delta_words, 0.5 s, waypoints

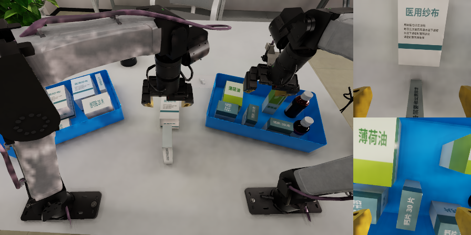R 278 390 381, 3 97 25, 99 0 -15, 82. L -24 399 334, -5 99 12, 100 4 5, 87. Camera 540, 1 82 58, 100 -1 0

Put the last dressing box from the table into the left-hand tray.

R right 37 up 22 near 62 ccw 10 open 1 L right 5 down 36 away 52 tipnear 7 cw 3 tipright 2 open 1
